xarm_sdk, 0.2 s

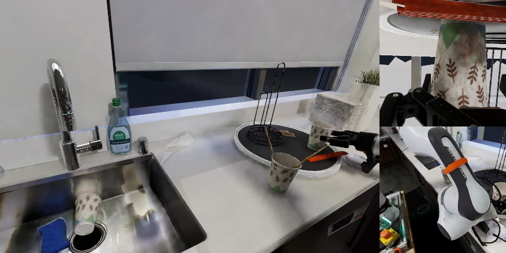R 609 -289 97, 95 21 -22, -22 97 -2, 88. Camera 134 551 446, 84 -36 -41, -37 -93 6
arm.set_servo_cartesian([608.9, -288.8, 97.3, -174.5, 77.2, -161.9])
arm.set_gripper_position(848)

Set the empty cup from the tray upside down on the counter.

arm.set_servo_cartesian([627.3, -288.8, 91.2, -180.3, 76.1, -168.1])
